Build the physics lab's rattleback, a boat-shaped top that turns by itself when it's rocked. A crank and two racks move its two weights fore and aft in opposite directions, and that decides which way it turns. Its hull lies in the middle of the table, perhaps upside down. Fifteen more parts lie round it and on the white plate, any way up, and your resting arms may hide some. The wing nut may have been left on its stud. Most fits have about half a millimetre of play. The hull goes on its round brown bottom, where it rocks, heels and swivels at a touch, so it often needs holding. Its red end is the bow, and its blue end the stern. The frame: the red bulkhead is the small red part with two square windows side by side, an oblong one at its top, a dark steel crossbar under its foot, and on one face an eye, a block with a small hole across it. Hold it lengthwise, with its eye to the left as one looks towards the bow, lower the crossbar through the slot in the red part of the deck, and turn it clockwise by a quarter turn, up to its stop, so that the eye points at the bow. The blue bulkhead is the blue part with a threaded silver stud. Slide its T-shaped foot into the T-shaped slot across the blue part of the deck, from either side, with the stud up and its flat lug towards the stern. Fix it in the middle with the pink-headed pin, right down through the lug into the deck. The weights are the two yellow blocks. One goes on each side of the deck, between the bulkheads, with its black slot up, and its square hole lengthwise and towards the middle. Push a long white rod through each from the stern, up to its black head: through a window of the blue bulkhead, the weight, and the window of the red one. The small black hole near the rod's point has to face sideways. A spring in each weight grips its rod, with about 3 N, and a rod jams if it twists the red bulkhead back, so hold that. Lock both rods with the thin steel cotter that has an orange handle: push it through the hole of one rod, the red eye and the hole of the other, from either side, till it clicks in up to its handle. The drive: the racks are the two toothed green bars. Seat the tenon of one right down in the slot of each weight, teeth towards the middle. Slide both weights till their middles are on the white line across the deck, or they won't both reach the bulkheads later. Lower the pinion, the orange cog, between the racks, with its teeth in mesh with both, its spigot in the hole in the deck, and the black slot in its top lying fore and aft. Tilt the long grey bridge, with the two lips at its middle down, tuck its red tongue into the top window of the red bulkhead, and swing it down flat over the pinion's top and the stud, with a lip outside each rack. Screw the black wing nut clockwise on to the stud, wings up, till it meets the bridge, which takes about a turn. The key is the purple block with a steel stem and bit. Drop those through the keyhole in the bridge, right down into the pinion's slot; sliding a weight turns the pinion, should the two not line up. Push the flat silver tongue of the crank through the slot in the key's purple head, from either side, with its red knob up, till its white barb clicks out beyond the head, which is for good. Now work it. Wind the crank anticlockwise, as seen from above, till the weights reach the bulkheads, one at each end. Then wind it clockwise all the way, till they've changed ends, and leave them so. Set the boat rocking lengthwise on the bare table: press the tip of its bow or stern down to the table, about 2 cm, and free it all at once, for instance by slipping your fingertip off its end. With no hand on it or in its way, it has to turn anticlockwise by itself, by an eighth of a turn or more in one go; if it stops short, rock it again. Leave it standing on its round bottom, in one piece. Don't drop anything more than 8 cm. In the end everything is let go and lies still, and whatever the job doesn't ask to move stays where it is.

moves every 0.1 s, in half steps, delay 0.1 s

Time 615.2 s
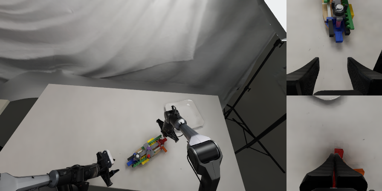C551 R542718348500600499562499421000 L472714304557575533548502413050

hold
R507504496498506501500
R512508497500512500500
R517510494500516500500
R512516492498512501500
R507520492498506501500
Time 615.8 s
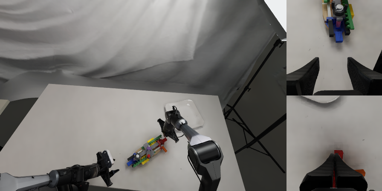C551 R543718349500600500557500418000 L472714304557575533548502413050

R503522492
R503522492
R503518492
R503516492
